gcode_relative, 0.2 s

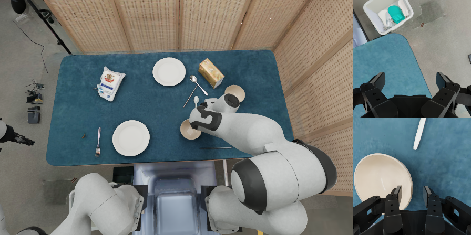R 372 -146 66, -7 23 -97, 22 -95 -24, 36. L 262 704 192, -1 0 -100, 32 95 0, 85. Camera 72 4 1107, 32 -1 -95, 1 -100 1

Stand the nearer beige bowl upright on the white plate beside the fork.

T1 G91 G1 X0.0 Y0.0 Z0.0 A0.0 B0.0 C0.0 S36.3
